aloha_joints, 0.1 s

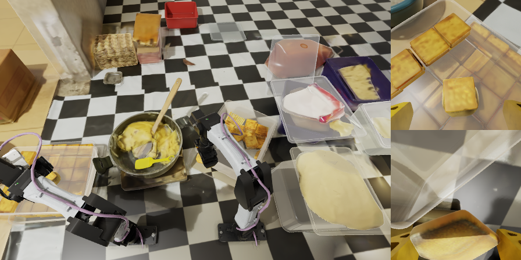R joints 27 101 94 -85 -2 98, 276 -81 171, -4 2 -100, -94 -33 3, 65. L joints 66 80 72 -36 13 13, 197 573 244, 50 55 -67, 73 -68 -1, 76. Camera -108 -17 967, 55 -3 -83, -3 -100 1
[1.145, 1.393, 1.259, -0.624, 0.235, 0.227, 0.81, 0.474, 1.757, 1.645, -1.483, -0.037, 1.703, 0.69]

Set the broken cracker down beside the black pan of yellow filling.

[1.141, 1.397, 1.263, -0.654, 0.251, 0.240, 0.81, 0.695, 1.624, 1.527, -1.476, -0.078, 1.696, 0.67]
